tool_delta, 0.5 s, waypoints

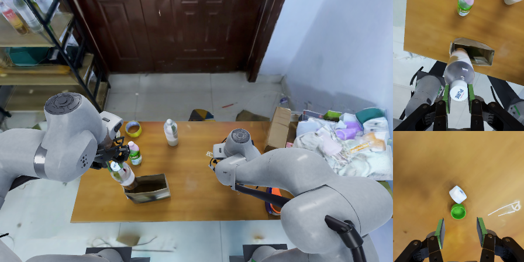R 171 1045 370, -1 100 1, -71 -1 71, 56. L -262 695 246, -1 100 -2, 94 2 35, 30. Camera 1108, 1 88 48, 100 -2 0

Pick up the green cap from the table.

R500498513502500498499 L496502503498501500489
